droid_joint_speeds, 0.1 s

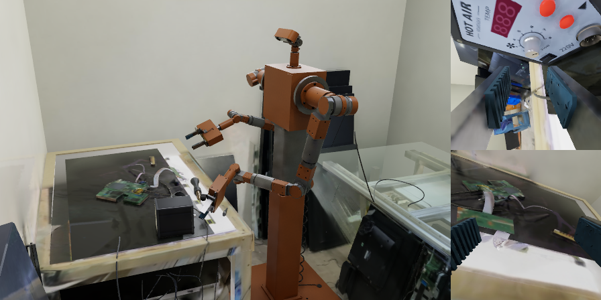R joints 72 -67 -81 -128 16 41 -8, 388 -394 164, 93 1 -36, 12 -95 29, 88. L joints -95 -102 146 -77 70 96 -24, 513 224 65, 72 59 -37, -4 -50 -87, 34. Camera 945 1677 896, -32 -88 -34, -94 34 0

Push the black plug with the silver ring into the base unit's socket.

[-0.06, 0.02, 0.00, 0.04, 0.00, -0.10, 0.01, 0.00, 0.00, -0.01, -0.01, -0.02, -0.01, 0.01, 0.01, 0.62]
